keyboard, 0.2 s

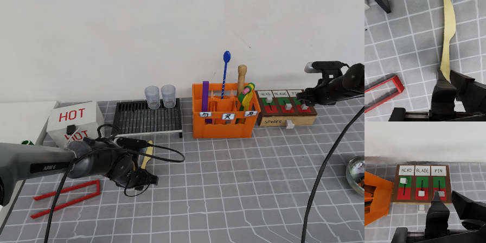R 391 489 513, -1 82 57, 100 0 0, 34. L -146 572 280, 4 97 22, 98 1 -20, 21. Camera 589, -3 75 66, 100 3 0

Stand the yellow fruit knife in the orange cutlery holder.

R> x1 L> w1 x21
